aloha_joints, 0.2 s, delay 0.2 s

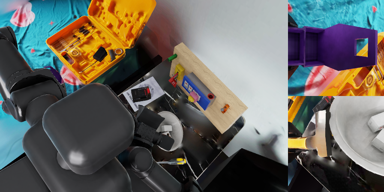R joints -29 -21 83 -140 -129 -75 -74, 235 92 130, 11 55 -83, -89 -31 -33, 18. L joints 27 94 -82 -133 98 -79 46, 79 514 18, 35 54 -76, 83 -55 -1, 61. Camera 33 -205 1086, 30 34 -89, 75 -66 0
[0.467, 1.648, -1.437, -2.321, 1.714, -1.373, 0.811, 0.58, -0.506, -0.359, 1.448, -2.451, -2.254, -1.304, -1.297, 0.17]

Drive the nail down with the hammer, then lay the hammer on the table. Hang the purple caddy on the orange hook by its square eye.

[0.467, 1.648, -1.437, -2.321, 1.714, -1.373, 0.811, 0.19, -0.513, -0.603, 1.375, -2.579, -2.317, -0.965, -1.109, 0.00]
